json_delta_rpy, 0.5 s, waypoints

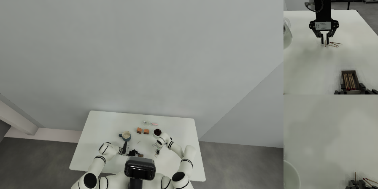R 295 -198 18, 0 0 -100, -100 6 0, 11. L 251 -17 16, -6 -78 -62, -100 8 1, 31. Camera -43 -13 1319, 62 -3 -79, -1 -100 3

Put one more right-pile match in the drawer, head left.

{"right": {"position": {"x": -0.2, "y": -9.1, "z": -10.3}, "rotation": {"roll": 0.0, "pitch": 0.0, "yaw": -0.4}, "grip": 0.15}, "left": {"rotation": {"roll": -0.1, "pitch": 0.0, "yaw": 0.0}, "grip": 0.48}}
